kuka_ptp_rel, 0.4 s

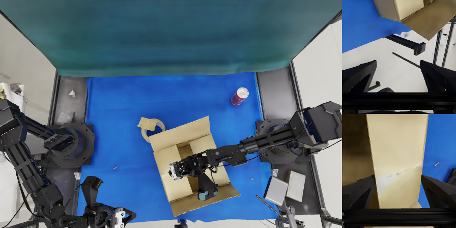R joints 15 6 19 4 31 -94, -126 -7 136, -17 52 -84, -24 80 55, 65. L joints -58 -8 19 39 60 -161, -259 167 247, 2 -68 -73, -1 -73 68, 64. Camera -143 20 1006, 27 0 -96, -2 -100 0

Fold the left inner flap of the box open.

R: PTP_REL {A1 0.15, A2 5.37, A3 -17.29, A4 -0.98, A5 11.85, A6 1.20}
L: GRIP(64.8)
